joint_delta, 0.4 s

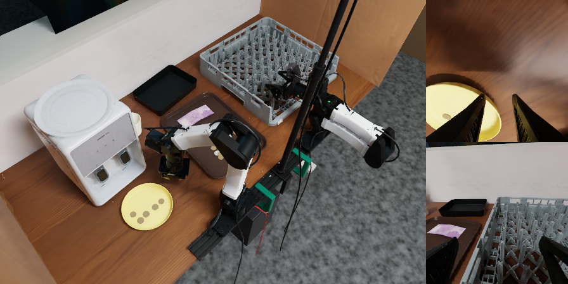R joints -1 1 1 -5 -8 1, 242 -233 188, 99 11 -8, 11 -99 -2, 93. L joints 15 86 48 -48 0 64, 242 319 63, 8 3 -100, -74 -66 -8, 32. Camera -302 672 1134, 42 -42 -80, -70 -71 1

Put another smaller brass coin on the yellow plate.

L343502521476478302499
